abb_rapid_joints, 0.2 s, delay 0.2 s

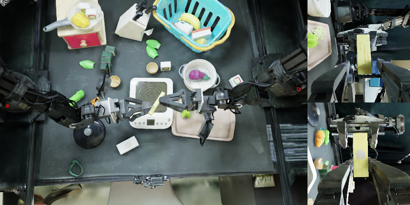R joints 23 9 54 26 -67 -101, -88 -29 175, 0 100 0, 0 0 100, 23. L joints -28 13 48 -40 -67 -71, -104 10 174, 13 -99 -1, 1 -1 100, 47. Camera -263 3 881, 24 -1 -97, -6 -100 -1
T_ROB_R: MoveAbsJ [22.5,9.2,54.4,25.7,-66.7,-100.9], vmax, fine, tool0;
T_ROB_R: g_MoveTo 23.4;
T_ROB_L: MoveAbsJ [-28.0,12.6,48.2,-40.4,-66.6,-70.9], vmax, fine, tool0;
T_ROB_L: g_MoveTo 46.8;

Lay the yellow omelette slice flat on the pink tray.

T_ROB_R: g_MoveTo 0.0;
T_ROB_L: MoveAbsJ [-28.0,12.6,48.0,-40.3,-66.5,-70.8], vmax, fine, tool0;
T_ROB_L: g_MoveTo 41.5;
